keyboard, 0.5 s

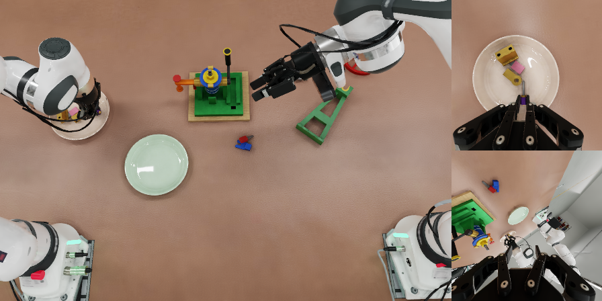R 60 757 420, -86 41 -31, 2 -57 -82, 60. L -449 1009 493, -11 99 3, 24 -1 97, 17. Camera 1039, -2 94 33, 100 2 0

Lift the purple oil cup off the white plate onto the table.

R> x1 L> r15 w1 x17
